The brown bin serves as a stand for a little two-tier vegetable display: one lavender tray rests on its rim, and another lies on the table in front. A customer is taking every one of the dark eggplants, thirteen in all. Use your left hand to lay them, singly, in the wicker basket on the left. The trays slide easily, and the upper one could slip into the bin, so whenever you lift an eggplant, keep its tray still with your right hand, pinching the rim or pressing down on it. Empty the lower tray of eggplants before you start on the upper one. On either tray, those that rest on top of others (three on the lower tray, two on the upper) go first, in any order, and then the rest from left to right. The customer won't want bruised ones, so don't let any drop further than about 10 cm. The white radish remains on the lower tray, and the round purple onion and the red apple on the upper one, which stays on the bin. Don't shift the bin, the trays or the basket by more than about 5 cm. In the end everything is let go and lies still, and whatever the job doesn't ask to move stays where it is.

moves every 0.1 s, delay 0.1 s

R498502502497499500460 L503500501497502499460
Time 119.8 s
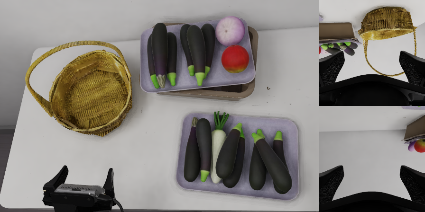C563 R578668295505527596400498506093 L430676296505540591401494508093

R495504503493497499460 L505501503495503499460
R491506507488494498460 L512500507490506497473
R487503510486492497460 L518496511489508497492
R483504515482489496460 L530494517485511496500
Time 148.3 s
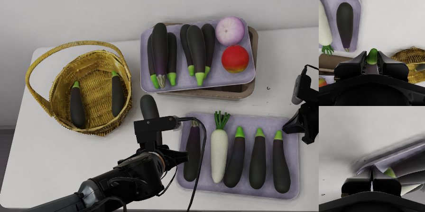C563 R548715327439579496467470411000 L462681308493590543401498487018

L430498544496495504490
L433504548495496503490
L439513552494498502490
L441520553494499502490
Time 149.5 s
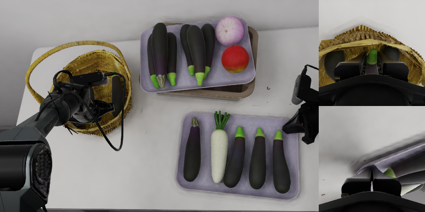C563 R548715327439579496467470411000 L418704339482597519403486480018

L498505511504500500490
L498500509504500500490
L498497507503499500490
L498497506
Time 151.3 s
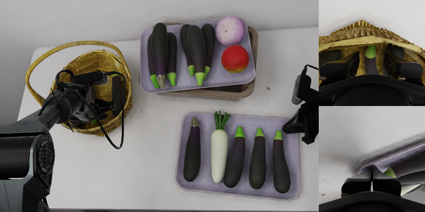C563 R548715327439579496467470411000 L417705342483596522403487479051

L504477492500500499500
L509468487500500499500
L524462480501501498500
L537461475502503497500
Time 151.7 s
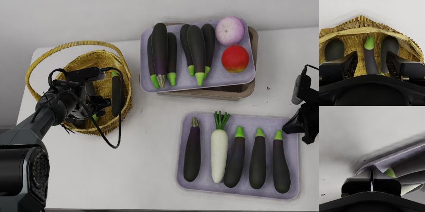C563 R548715327439579496467470411000 L419695341483595526403488480051

L555474468502505497500
L565487462502506496500
L572503458502508496500
L573512456502509497500
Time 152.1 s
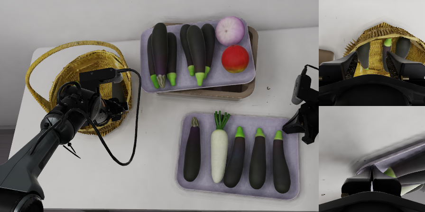C563 R548715327439579496467470411000 L439687331489594532401493487051

L573518457503510497500
L573521459503510497500
L568521462504509497500
L563521464503509497500
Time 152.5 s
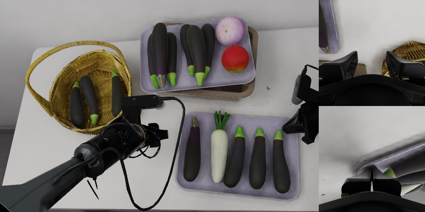C563 R548715327439579496467470411000 L463692317497592538400497499051

L554522467502508498500
L547522470502507499500
L537519474502506499500
L531517477501505500500
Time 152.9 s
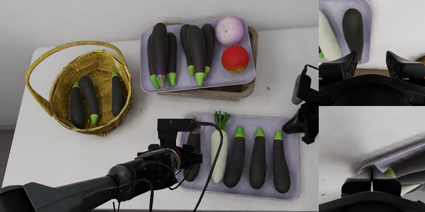C563 R548715327439579496467470411000 L481698307505591542400501509051

L522513482501503500500
L516511486501502501500
L510507492
L505505496
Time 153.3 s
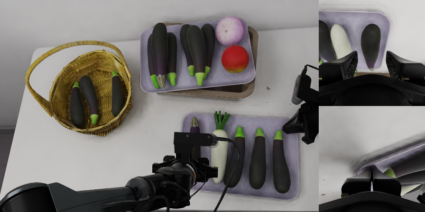C563 R548715327439579496467470411000 L486700303506590543401501512051

L501504497
L499503498
L499503497
L499503497
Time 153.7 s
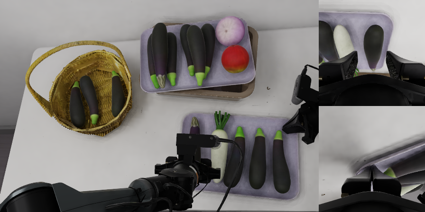C563 R548715327439579496467470411000 L487700303506590543401501512051

L499503498
L499502499
hold
hold
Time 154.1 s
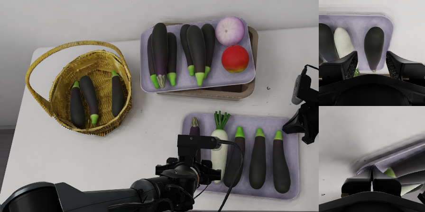C563 R548715327439579496467470411000 L487701302506590543401501512051

hold
L500509512500500500506
L500517525500500500506
L500524527
L501526524
L501523517
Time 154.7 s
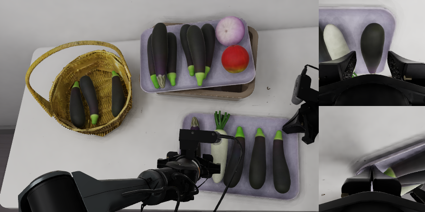C563 R548715327439579496467470411000 L487708309505590543401499513056

L501519513
L501510509
L500504506
L500500504
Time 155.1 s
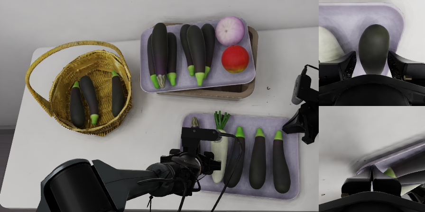C563 R548715327439579496467470411000 L488713311506590543401500514056

L500499503
L499499503
L499499503
L499500502
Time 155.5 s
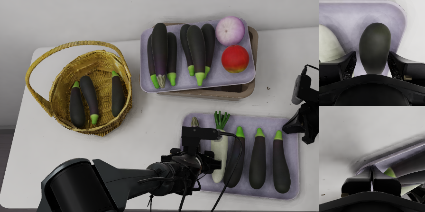C563 R548715327439579496467470411000 L488713312506590543401500513056

hold
hold
hold
L500500500500500500467
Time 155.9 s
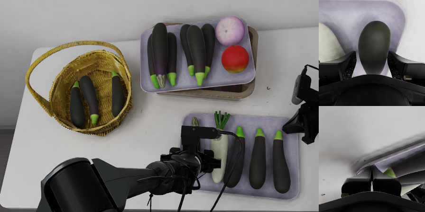C563 R548715327439579496467470411000 L488713312506590543401501513056

L500500500500500500467
L500500500500500500480
L500500500500500500483
L500500500500500500484
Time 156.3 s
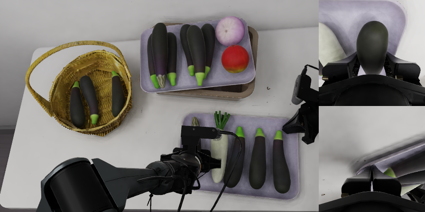C563 R548715327439579496467470411000 L488713312506590543401501513039

L499500500500500500484
L500492499
L500485498
L493468497
L487454497501498500490
L468443497501496501490
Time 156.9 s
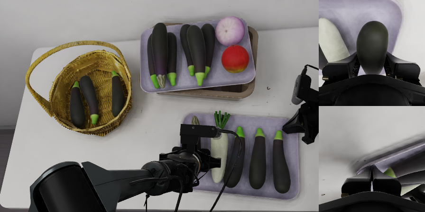C563 R548715327439579496467470411000 L487705312507590543401502513039

L451440496501493501490
L434445501501491502490
L425452506500489503490
L421466520500489503490
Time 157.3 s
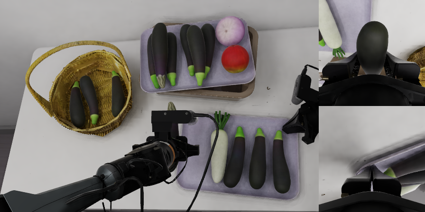C563 R548715327439579496467470411000 L470685315504589546400503503039

L422476530500490503490
L426488542500492502490
L432493551501493501490
L441502558502496500490
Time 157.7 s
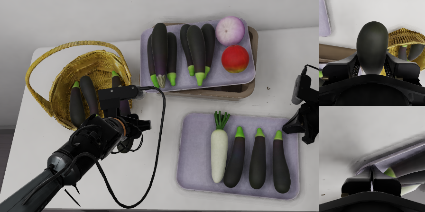C563 R548715327439579496467470411000 L443680328494590544401499489039

L447511561502497500490
L457522556
L465529549503498499490
L477535537503498499490
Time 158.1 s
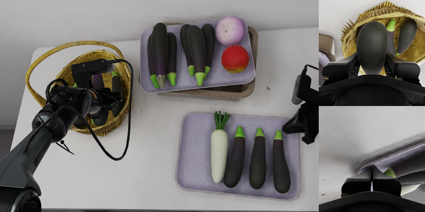C563 R548715327439579496467470411000 L428687346493590543401499486039

L484538529503498498490
L492536521503498498490
L496532517503499499490
L499524513503499499490
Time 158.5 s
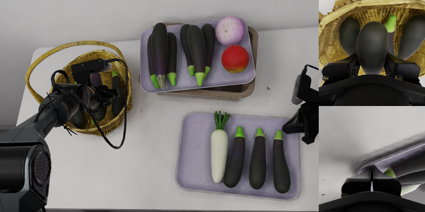C563 R548715327439579496467470411000 L424701353493590544401501483039

L500518510
L500508507
L500502505
L500498503
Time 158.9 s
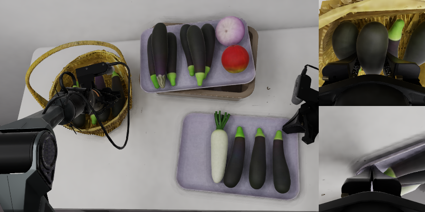C563 R548715327439579496467470411000 L424706355494590544402502482039

L500497503
L500498503
L500498502
L500498502
hold
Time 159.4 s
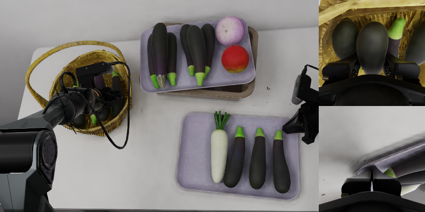C563 R548715327439579496467470411000 L424706355494589545402502482039

hold
hold
L500499500500500500514
L500498500500500500513
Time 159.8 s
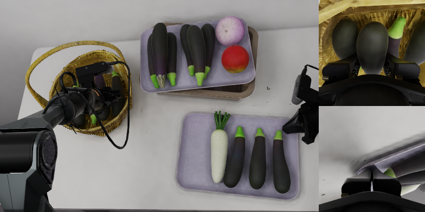C563 R548715327439579496467470411000 L424706355494589545402502482042

L500492498500500500509
L501487496
L507475489499502501500
L512467482498502500500
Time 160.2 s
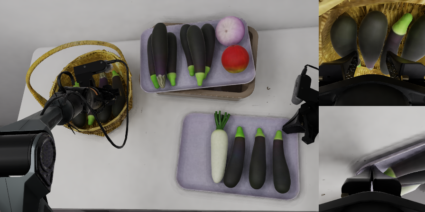C563 R548715327439579496467470411000 L424700355493588547402502483051

L527463473497504500500
L542464466496507501500
L561473459495509501500
L571481455495510502500
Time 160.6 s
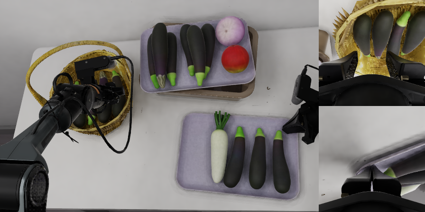C563 R548715327439579496467470411000 L435688347496588547401501489051

L577493453495511503500
L579501452495511503500
L578508453496510503500
L577512453497510503500
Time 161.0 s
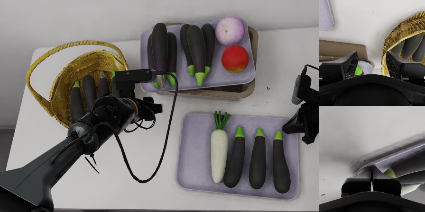C563 R548715327439579496467470411000 L466686331501589545400499505051

L576515454499510503500
L575518455499510504500
L572518459501509504500
L569516461502508503500
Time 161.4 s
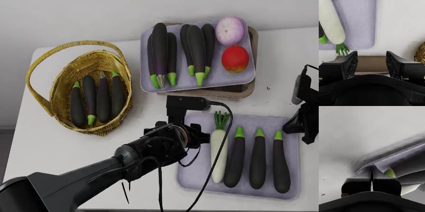C563 R548715327439579496467470411000 L488690317505589545401497517051

L561515465503507503500
L554513469503506503500
L542512475503504503500
L535510479503504503500
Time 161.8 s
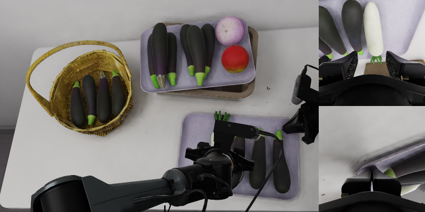C563 R548715327439579496467470411000 L509695306509588547403496525051

L525508484503503503500
L518506487502502503500
L508504493501500503500
L501503497
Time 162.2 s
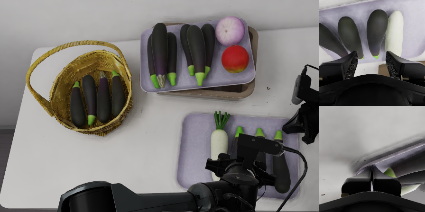C563 R548715327439579496467470411000 L517697301511587548404496529051

L497502498
L497502498
L497502498
L497502498
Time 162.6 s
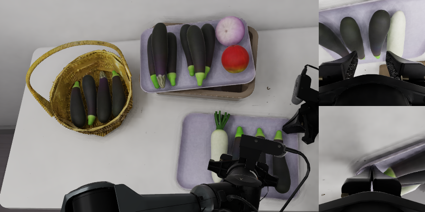C563 R548715327439579496467470411000 L517697301510587549404495528051

L497501498
L498501499
hold
hold
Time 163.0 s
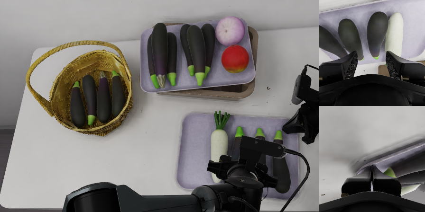C563 R548715327439579496467470411000 L516697301508587549404493528051

hold
hold
L501515515501500500488
L502530529501500500488
L502536530500501499494
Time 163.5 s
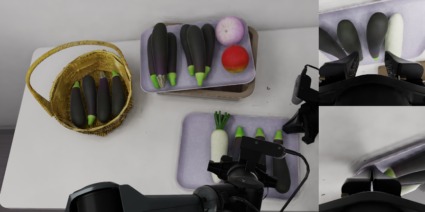C563 R548715327439579496467470411000 L516701304506587549404491527040

L502534525
L503525516
L504519511
L503511507
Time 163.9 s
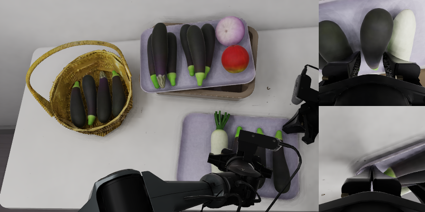C563 R548715327439579496467470411000 L516711310507587549404492528040

L502504505
L502500504
L502499504
L501499504
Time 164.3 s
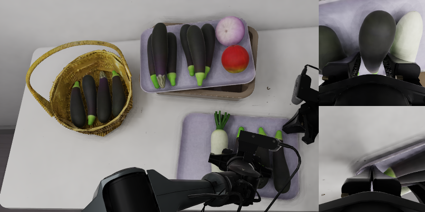C563 R548715327439579497467470411000 L517713310507587549405492529040

L501499504
L500500503
hold
hold
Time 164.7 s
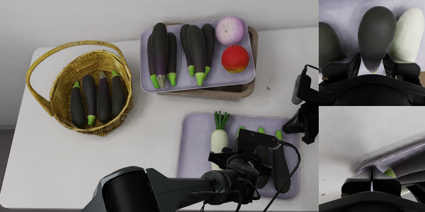C563 R548715327439579497467470411000 L517713311508587549404493529040

hold
hold
hold
hold
L500500499500500500475
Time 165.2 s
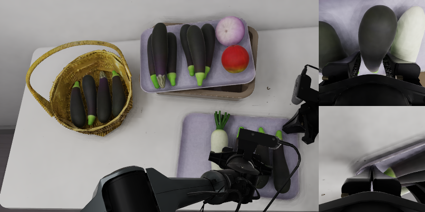C563 R548715327439579497467470411000 L517713311509587549404493529040

L500500500500500500475
L500500500500500500482
L500500499500500500483
L500500499500500500484
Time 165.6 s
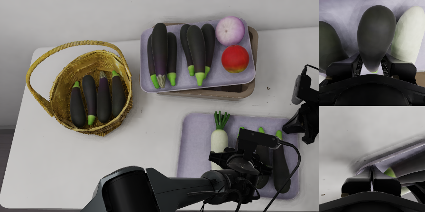C563 R548715327439579497467470411000 L517712311509587549404494529032

hold
L500492499
L500483498
L496474497
L492468497500499501490
L480464498500496501490
L468463498499495502490
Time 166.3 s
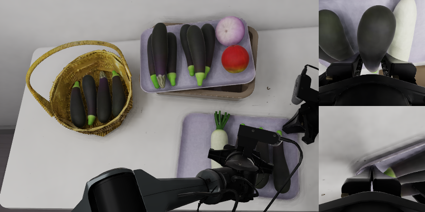C563 R548715327439579497467470411000 L516703311510587549404494529032

L448462501499492503490
L434461504498490504490
L422464508499488504490
L417467509499488504490
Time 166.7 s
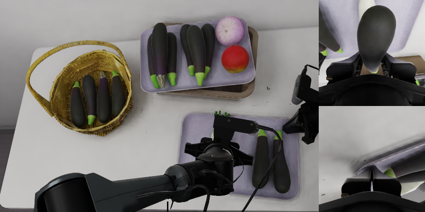C563 R548715327439579497467470411000 L498690313503587549402493519032

L414472514499488504490
L414475517500488504490
L416481525500489504490
L418486531501490503490
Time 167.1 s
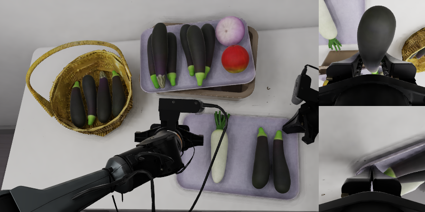C563 R548715327439579497467470411000 L470680321493586550401490504032

L422491538502492503490
L426495543503494503490
L431501549504495502490
L433506552504496502490
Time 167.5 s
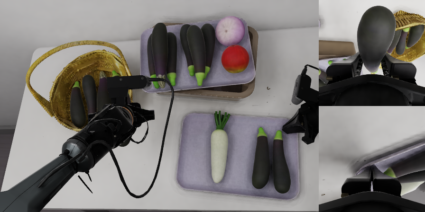C563 R548715327439579497467470411000 L443679335484585550401485493032

L440514552505496501490
L446519550505497501490
L457528542505497499490
L465533536505499499490
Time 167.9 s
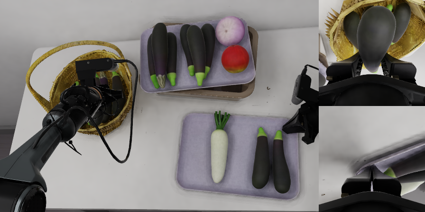C563 R548715327439579497467470411000 L422688352480583552402485486032

L477533527504499499490
L485531522504499498490
L493523516503499498490
L497516512
